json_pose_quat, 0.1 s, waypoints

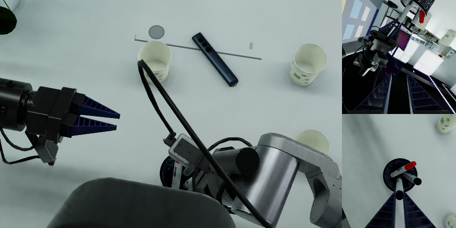R 301 -64 151, 19 39 -90, 91 -41 1, 15. L 353 102 242, -2 -100 -9, 84 4 -53, 32. Camera 52 -55 1140, 35 6 -94, 17 -99 0
{"right": {"position": [0.301, -0.064, 0.151], "rotation": [0.118, -0.819, -0.529, -0.190], "gripper": 0.015}, "left": {"position": [0.353, 0.102, 0.242], "rotation": [0.320, 0.361, 0.645, -0.592], "gripper": 0.032}}

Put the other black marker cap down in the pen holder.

{"right": {"position": [0.302, -0.064, 0.142], "rotation": [0.115, -0.819, -0.529, -0.191], "gripper": 0.000}, "left": {"position": [0.354, 0.102, 0.242], "rotation": [0.319, 0.365, 0.643, -0.593]}}
